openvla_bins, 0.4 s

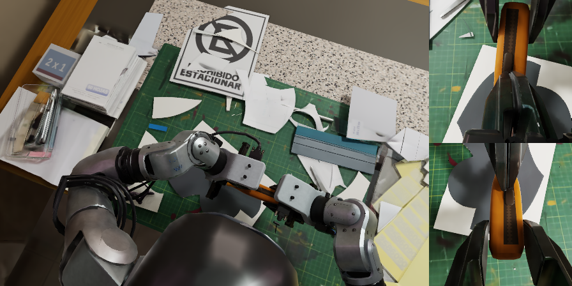R 115 108 639, -64 -8 76, 44 -85 28, 28. L 71 87 642, 63 48 61, -42 87 -25, 0. Camera 718, 0 -29 -96

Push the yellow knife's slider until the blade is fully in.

128 128 128 128 128 128 0 135 131 126 128 128 128 0
